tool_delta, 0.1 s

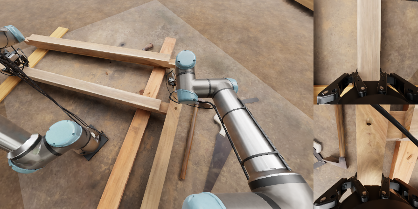R 142 644 422, 11 97 23, -96 4 27, 71. L -893 677 568, 1 100 -1, -28 -1 -96, 64. Camera 761, 0 90 43, 100 0 0

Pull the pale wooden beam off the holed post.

R500490499500500501460 L490500499501499500459
